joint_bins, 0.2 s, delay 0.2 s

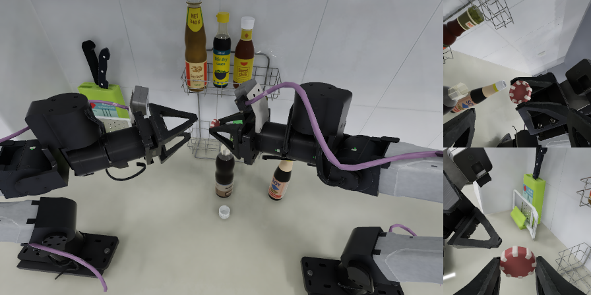R joints 55 54 32 12 -12 -2, 174 -4 276, 39 91 -17, 92 -39 0, 27. L joints -62 34 20 13 -6 -63, 153 57 283, 56 -83 -2, -38 -27 89, 74. Camera -170 -30 548, 72 4 -69, 9 -100 4

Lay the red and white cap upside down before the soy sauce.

128 129 129 126 129 129 27 139 131 132 132 143 108 210
